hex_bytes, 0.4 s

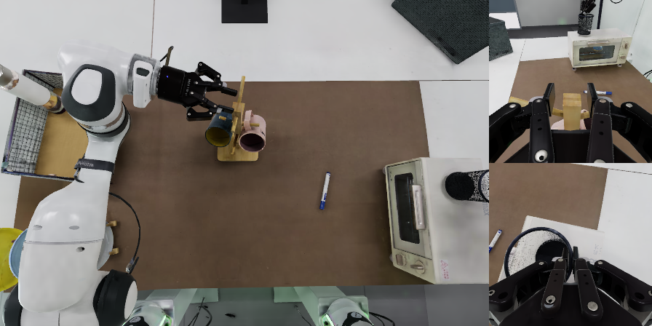R 678 583 42, -16 85 51, 97 6 22, 9. L -27 520 229, 96 24 -16, -16 0 -99, 41. Camera 882, 1 99 15, 100 -1 0

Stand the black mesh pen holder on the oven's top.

8017FD7FA7FD8007F78B780280A80080580A80487B
